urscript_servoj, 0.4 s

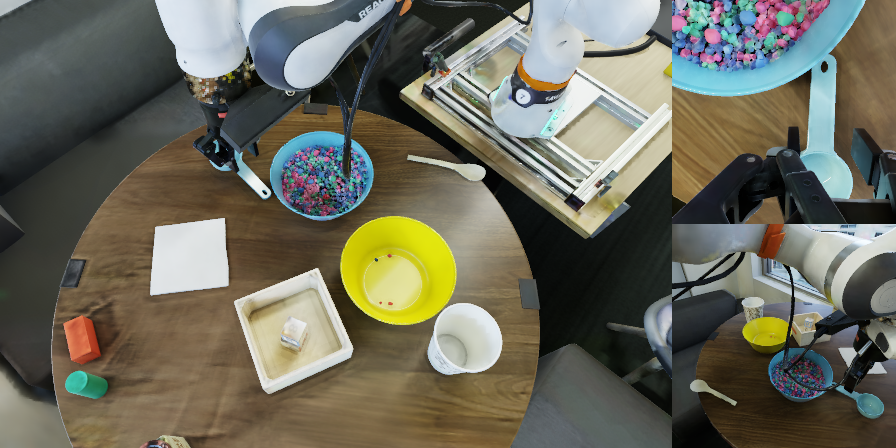R joints -5 28 -14 -84 8 112 61, 671 -187 67, 0 2 -100, 99 11 1, 42. Camera 857 247 677, -32 -34 -89, -74 67 1
servoj([-0.0869, 0.4960, -0.2439, -1.4649, 0.1372, 1.9531, 1.0704])
rq_move(132)

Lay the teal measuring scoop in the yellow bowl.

servoj([-0.0985, 0.5035, -0.2291, -1.4542, 0.1375, 1.9464, 1.0699])
rq_move(130)
